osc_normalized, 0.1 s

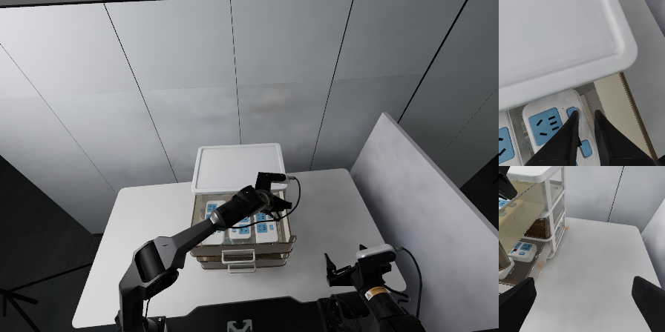R 108 -304 267, 89 5 -46, 11 -99 9, 100. L 306 -126 255, 46 -36 -81, -36 -91 19, 16. Camera -118 -29 920, 67 -4 -74, -9 -100 -3

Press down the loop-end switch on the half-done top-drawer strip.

[0.000, 0.000, 0.000, 0.000, 0.000, 0.000, -1.00, 0.002, -0.002, -0.009, 0.000, 0.000, 0.000, 0.71]
